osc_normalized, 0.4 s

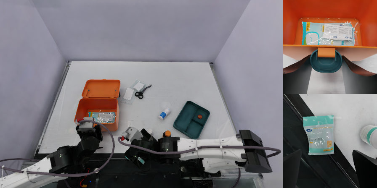R 74 -2 98, 36 46 -82, 81 -59 2, 85. L 186 232 106, 94 0 -33, 1 -100 2, 49. Camera -96 9 839, 56 -2 -83, -2 -100 2

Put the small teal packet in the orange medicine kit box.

[-0.031, 0.024, -0.155, 0.032, -0.025, 0.041, -1.00, 0.000, 0.000, 0.000, 0.000, 0.000, 0.000, 0.88]
